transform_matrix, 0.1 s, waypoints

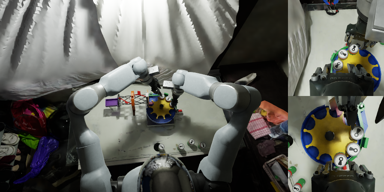R 485 -181 186, 0 0 -100, 96 -26 0, 44. L 551 -100 254, -1 -48 -88, -100 1 0, 46. Camera 14 46 1230, 46 -3 -89, -8 -100 0
right matrix: 0.264 0.964 -0.002 0.485 0.964 -0.264 0.002 -0.181 0.001 -0.003 -1.000 0.186; gripper: 0.044
left matrix: -0.007 -1.000 -0.009 0.551 -0.876 0.011 -0.481 -0.100 0.481 0.004 -0.876 0.254; gripper: 0.046

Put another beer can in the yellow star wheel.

right matrix: 0.182 0.983 0.000 0.461 0.983 -0.182 0.021 -0.173 0.021 -0.004 -1.000 0.206
left matrix: -0.004 -1.000 -0.005 0.553 -0.871 0.006 -0.492 -0.101 0.492 0.003 -0.871 0.263; gripper: 0.045
